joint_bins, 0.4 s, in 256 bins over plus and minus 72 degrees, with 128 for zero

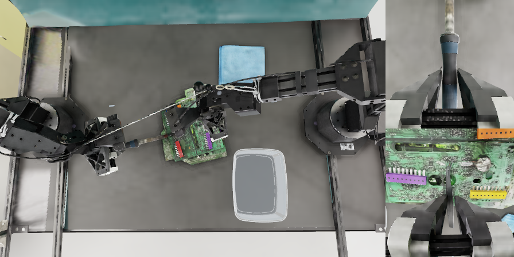R joints -1 17 14 1 58 -21, 8 -50 72, -2 4 -100, 94 33 0, 5. L joints -30 -20 58 -152 -38 114, -72 214 84, 9 -39 -92, -96 -27 2, 18. Camera -158 -16 813, 19 2 -98, -1 -100 -2

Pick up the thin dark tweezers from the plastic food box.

128 130 129 128 125 128 0 127 140 134 145 143 108 0
